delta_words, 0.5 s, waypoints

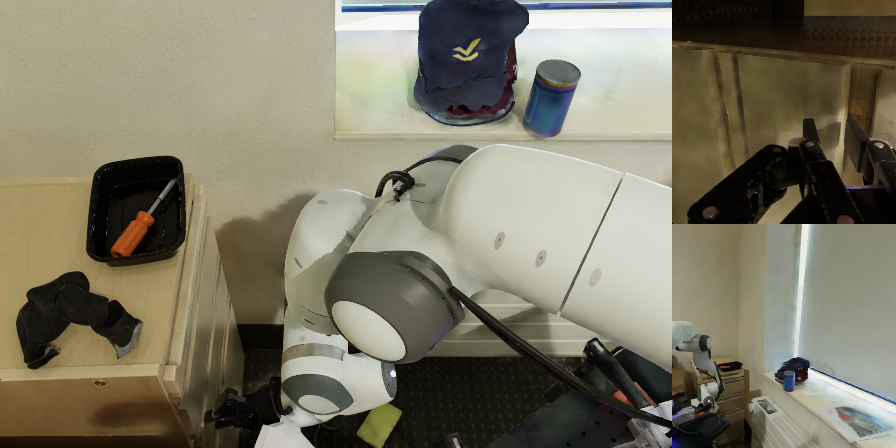R -208 1000 427, -84 54 3, -54 -84 1, 26. Camera 741, 0 75 66, 100 0 0

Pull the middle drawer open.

R left 6 down 14 near 4 tipnear 1 close 1
